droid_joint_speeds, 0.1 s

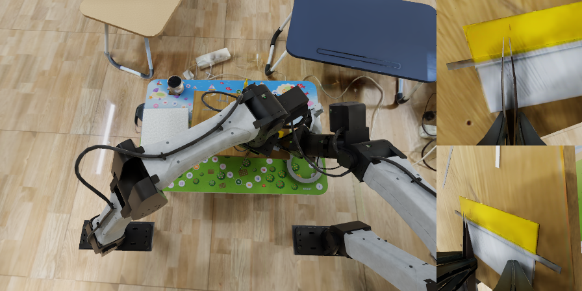R joints 11 72 39 -26 -38 37, 259 -153 118, 28 69 -67, -13 -66 -74, 0. L joints -58 131 126 -81 -3 -32, 251 -76 122, 8 -4 -100, -44 -90 0, 10. Camera 53 6 715, 31 2 -95, 2 -100 -1

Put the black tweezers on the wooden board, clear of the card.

[0.00, 0.00, 0.00, 0.00, 0.00, 0.00, 1.00, 0.01, 0.05, 0.19, -0.16, 0.00, 0.01, 0.92]
